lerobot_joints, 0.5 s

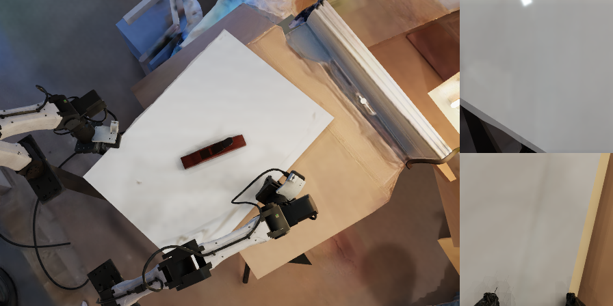R joints -9 144 123 -49 -38 -22, 561 -217 32, 35 56 -75, 40 -81 -43, 32. L joints 3 84 33 -39 29 38, 194 155 0, 1 -49 -87, -59 -71 39, 0. Camera 368 -275 1406, 10 14 -98, 82 -57 0
{"right_j1.pos": -9.5, "right_j2.pos": 144.4, "right_j3.pos": 122.5, "right_j4.pos": -49.4, "right_j5.pos": -37.9, "right_j6.pos": -21.7, "right_grip.pos": 34, "left_j1.pos": 3.0, "left_j2.pos": 84.3, "left_j3.pos": 33.2, "left_j4.pos": -39.1, "left_j5.pos": 29.1, "left_j6.pos": 38.2, "left_grip.pos": 0}

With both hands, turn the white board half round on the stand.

{"right_j1.pos": -6.4, "right_j2.pos": 151.3, "right_j3.pos": 131.1, "right_j4.pos": -54.0, "right_j5.pos": -44.1, "right_j6.pos": -24.2, "right_grip.pos": 34, "left_j1.pos": -13.1, "left_j2.pos": 84.0, "left_j3.pos": 31.0, "left_j4.pos": -26.8, "left_j5.pos": 40.4, "left_j6.pos": 43.2, "left_grip.pos": 0}
